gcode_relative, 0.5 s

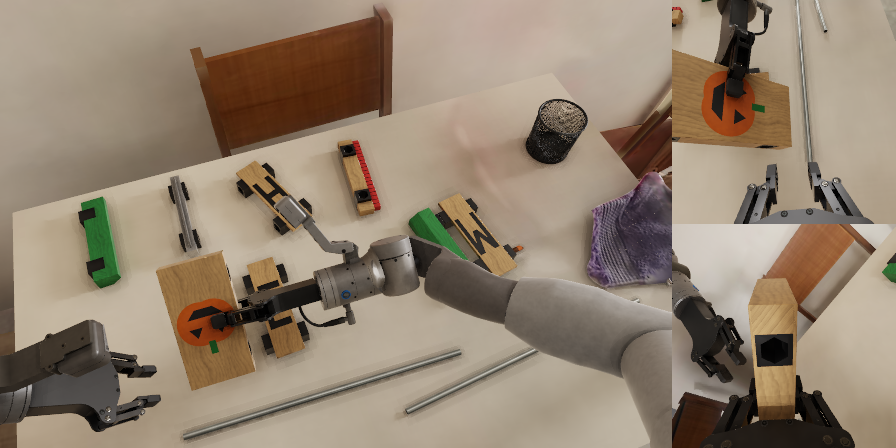R 425 80 141, 4 100 -2, 61 -4 -79, 28. L 356 183 163, -1 -71 -70, -100 1 0, 30. Camera 121 20 811, 50 -18 -85, -33 -94 0

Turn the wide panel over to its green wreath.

T1 G91 G1 X0.4 Y-0.4 Z1.0 A-3.4 B-57.1 C2.8 S0.0
T2 G91 G1 X0.0 Y0.0 Z0.0 A0.0 B0.0 C0.0 S29.4
